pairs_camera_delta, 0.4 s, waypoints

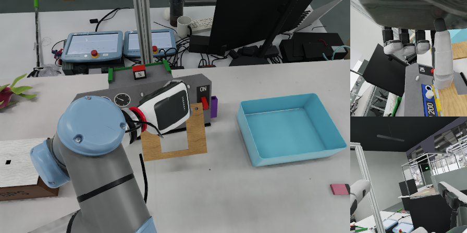R 727 -288 592, -63 -78 1, 60 -49 63, 102, tips 0 36 238, -2 162 228, -24 81 150, -42 83 144, -64 89 139. L -13 -22 677, -8 -12 99, 99 -13 7, 27, tips 6 91 230, 2 140 223, 18 91 151, 38 92 152, 53 88 140. Camera 794, 1 -53 -85

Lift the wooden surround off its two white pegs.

R: position x=+0 y=+0 z=+0 | L: position x=+43 y=+138 z=+57 rotation rx=-23.4 ry=+4.4 rz=+1.6 grip=-27 thumb thumb_x=+0 thumb_y=+0 thumb_z=+0
